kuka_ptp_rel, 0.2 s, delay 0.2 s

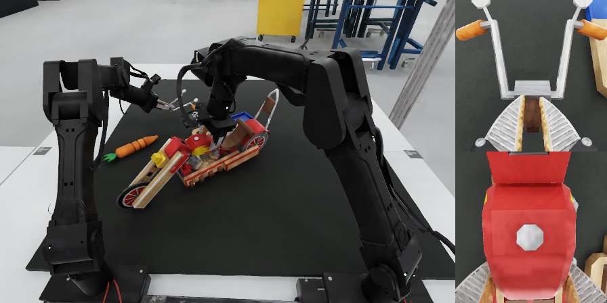R joints 45 129 123 -71 -12 -84, 326 78 155, 1 30 -95, 78 60 19, 42. L joints 10 142 118 -34 44 47, 591 271 100, 49 -62 -61, -78 -63 0, 11. Camera -195 -3 566, 75 4 -66, 4 -100 -1

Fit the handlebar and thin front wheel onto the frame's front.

R: PTP_REL {A1 -0.08, A2 0.38, A3 1.58, A4 -1.39, A5 -0.30, A6 0.22}
R: GRIP(0.0)
L: GRIP(0.0)
